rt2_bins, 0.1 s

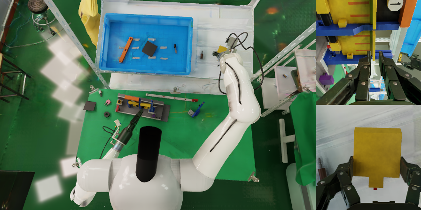R 669 -440 349, 59 -22 -77, -38 -92 -4, 69. L 375 58 144, 85 -52 0, 0 0 100, 13. Camera 40 -42 1347, 30 -1 -95, -1 -100 1

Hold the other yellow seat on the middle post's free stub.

0 128 128 127 128 128 128 178 128 128 128 128 128 128 219
